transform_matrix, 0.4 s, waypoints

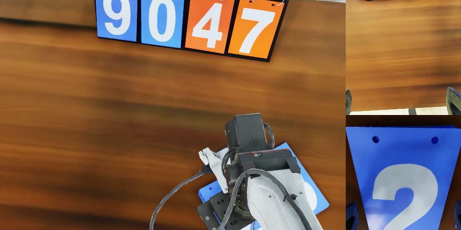R 270 -152 37, -2 -1 -100, 64 -77 0, 98. L 276 283 323, 49 2 -87, 2 -100 -1, 98. Camera 96 -60 861, 37 6 -93, 18 -98 1
right matrix: 0.769 0.639 -0.015 0.270 0.639 -0.769 -0.012 -0.152 -0.019 0.000 -1.000 0.037; gripper: 0.098
left matrix: 0.873 0.021 0.487 0.276 0.014 -1.000 0.019 0.283 0.487 -0.010 -0.873 0.323; gripper: 0.098

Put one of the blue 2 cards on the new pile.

right matrix: 0.771 0.636 -0.012 0.270 0.636 -0.771 -0.009 -0.149 -0.016 -0.001 -1.000 0.037
left matrix: 0.873 0.022 0.488 0.276 0.014 -1.000 0.019 0.283 0.488 -0.010 -0.873 0.323
